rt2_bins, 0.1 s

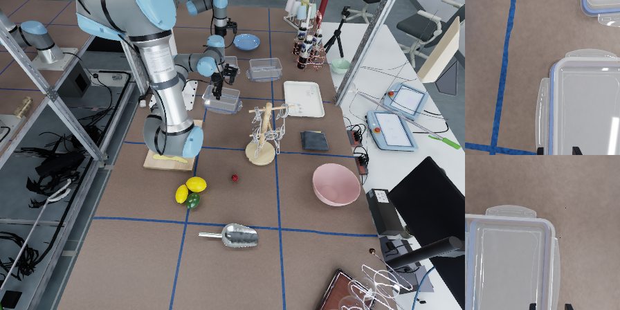R 278 -125 114, 0 0 -100, -20 -98 0, 31. L 259 305 112, -1 0 -100, 12 -99 0, 31. Camera 396 -1134 1002, -2 57 -82, 100 5 1

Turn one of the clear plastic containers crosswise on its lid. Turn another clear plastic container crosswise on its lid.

0 128 128 122 128 128 128 167 128 128 122 128 128 128 166
